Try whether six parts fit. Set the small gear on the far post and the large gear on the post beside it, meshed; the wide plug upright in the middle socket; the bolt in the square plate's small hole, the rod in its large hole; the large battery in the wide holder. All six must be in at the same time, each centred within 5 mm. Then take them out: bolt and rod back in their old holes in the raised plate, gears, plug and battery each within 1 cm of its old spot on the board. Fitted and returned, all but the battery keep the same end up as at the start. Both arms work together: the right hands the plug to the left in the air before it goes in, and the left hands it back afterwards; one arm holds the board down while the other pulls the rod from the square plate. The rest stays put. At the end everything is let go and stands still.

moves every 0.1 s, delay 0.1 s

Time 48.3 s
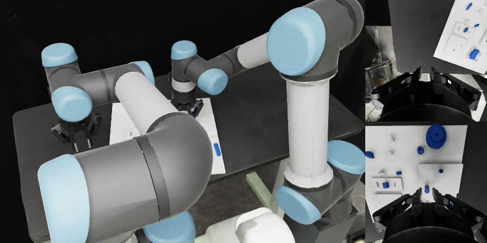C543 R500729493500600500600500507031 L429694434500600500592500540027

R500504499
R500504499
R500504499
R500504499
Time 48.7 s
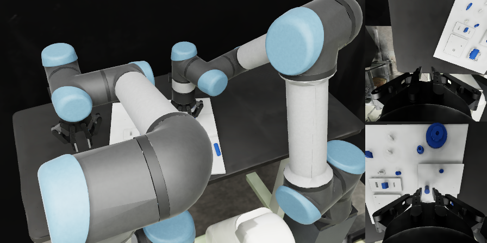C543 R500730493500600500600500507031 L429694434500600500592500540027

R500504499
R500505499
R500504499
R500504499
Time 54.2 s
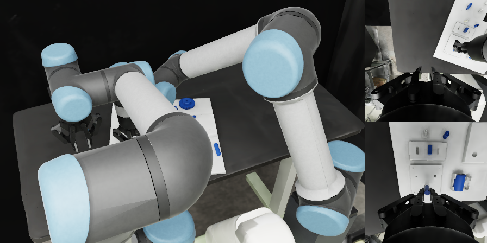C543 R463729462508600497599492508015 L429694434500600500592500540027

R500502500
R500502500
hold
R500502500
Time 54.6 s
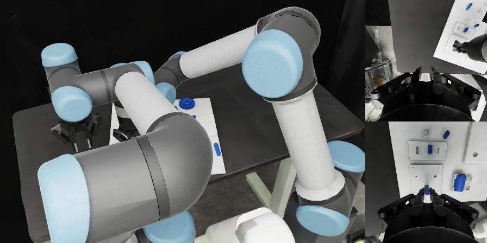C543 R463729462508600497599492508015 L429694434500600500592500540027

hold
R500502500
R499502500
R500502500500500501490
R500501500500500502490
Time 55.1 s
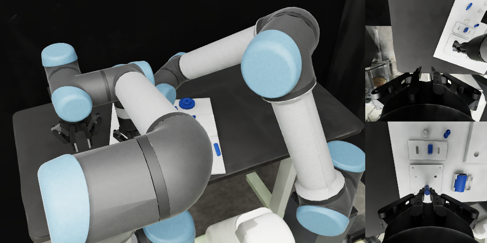C543 R462730463508600497599492508015 L429694434500600500592500540027

R500502500501500504490
R501502500501500504490
R501501500502500505490
R501500500502500505490
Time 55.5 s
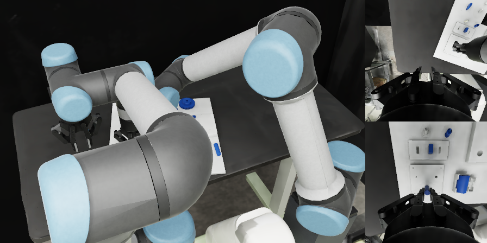C543 R463731462504600498600496507015 L429694434500600500592500540027

R501500500501500504490
hold
hold
hold
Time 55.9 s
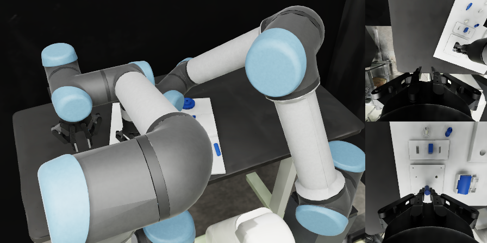C543 R463732462500600499600500507015 L429694434500600500592500540027

hold
hold
hold
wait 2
R500500500500500500516
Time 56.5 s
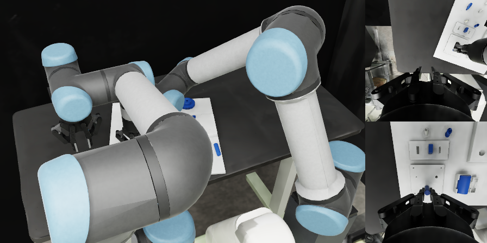C543 R463731462500600499600500507015 L429694434500600500592500540027

R500500500500500500516
R500499500500500500516
R499498500500500500510
R499497500
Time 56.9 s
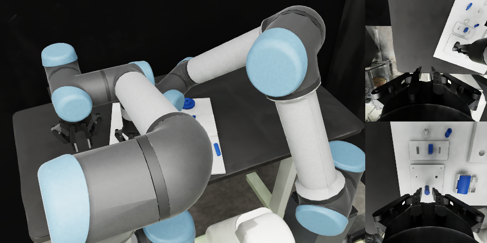C543 R463731462500600499600500507030 L429694434500600500592500540027

R499496500
R499493500
R498491500
R497487501
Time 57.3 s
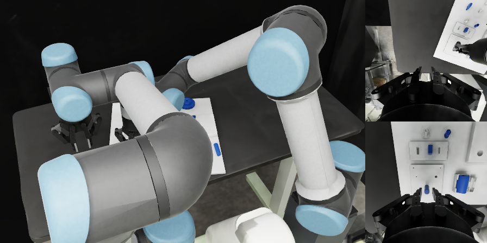C543 R463730462500600499600500507031 L429694434500600500592500540027

R497485501
R502482503
R507481504
R511481509
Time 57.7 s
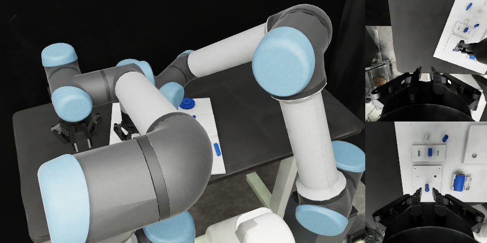C543 R463725463500600499600500507031 L429694434500600500592500540027

R512483511
R508490508
R504496503
hold
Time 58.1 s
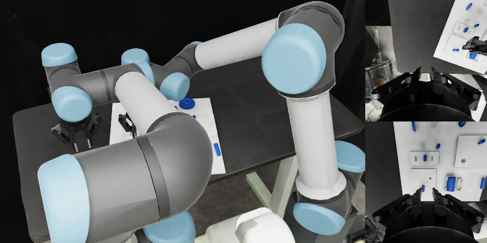C543 R467719466500600499600500507031 L429694434500600500592500540027

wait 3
R507503512
R528509541
R558516576
R586520596
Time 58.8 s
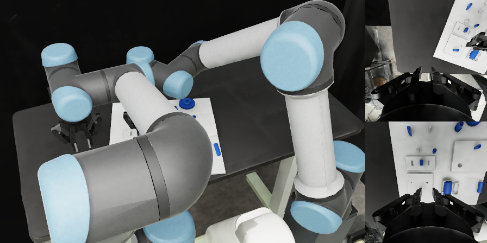C543 R473721475500600499600500508031 L429694434500600500592500540027

R598521594501500500500
R593519575
R566513547
R532506521
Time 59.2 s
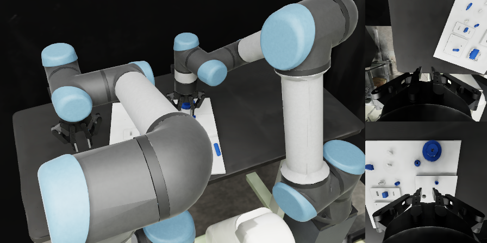C543 R505729505500600499600500507031 L429694434500600500592500540027

R508501505
R500499501
R499499500
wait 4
R500502501
R500504501
R500506501
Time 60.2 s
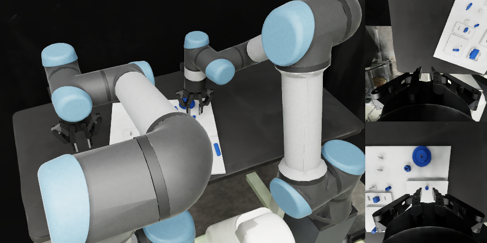C543 R510730508500600500600500508031 L429694434500600500592500540027

R500507500
R500507499
R501507499
R501506499
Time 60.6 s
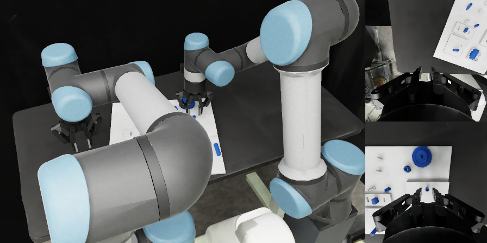C543 R510731509500600500600500508031 L429694434500600500592500540027

R501506499
R501506499
R501506498
R501506498
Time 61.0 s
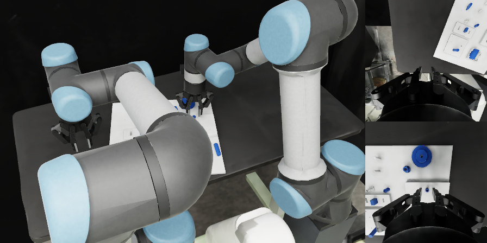C543 R510732509500600500600500508031 L429694434500600500592500540027

R501505499
R500505499
R500505499
R500506499
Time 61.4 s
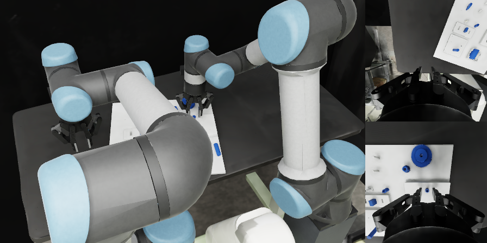C543 R510733509500600500600500508031 L429694434500600500592500540027

R501506499
R501506499
R501505499
R501504499
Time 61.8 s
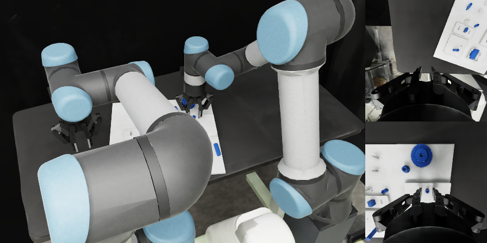C543 R510734509500600500600500508031 L429694434500600500592500540027

R501503499
R501503499
R501503499
R501502499
hold
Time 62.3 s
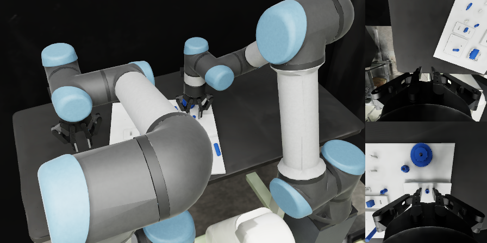C543 R510735508500600500600500508031 L429694434500600500592500540027

hold
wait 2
R500500500500500500469
R500500500500500500469
R500499500500500500470
